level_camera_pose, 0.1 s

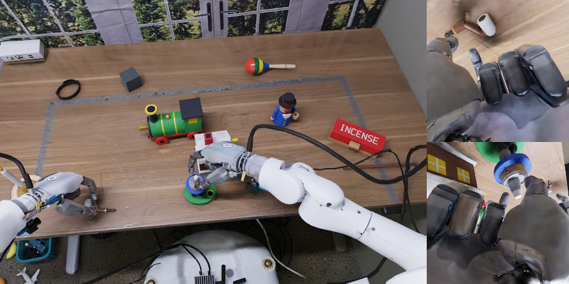R -47 783 343, -51 83 -24, 32 -8 -95, 34, tips -46 -147 227, -43 -191 227, -17 -148 123, 4 -150 118, 19 -160 112. L -321 827 291, 25 96 -11, -18 16 97, 21, tips -66 145 222, -66 174 222, -34 144 125, -13 145 122, 3 153 113. Camera 879, 0 86 50, 100 0 0
R488696336449583476532492405034t500500500i500500500m500500500r500500500l500500500 L420707323525596489482516597021t500500500i500500500m500500500r500500500l500500500

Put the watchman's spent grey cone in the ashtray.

R488696336449583476532492405032 L420707323525596489482516597022t500501500i500499500
